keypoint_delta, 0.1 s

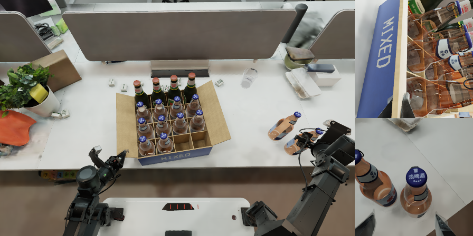R 531 665 268, 41 63 66, 85 0 -53, 62. L -224 742 242, 40 37 84, 56 -82 9, 4. Camera 896, 0 87 48, 100 0 0

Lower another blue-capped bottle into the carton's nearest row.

R506502498497504500503505493 L500500500497503500503496501
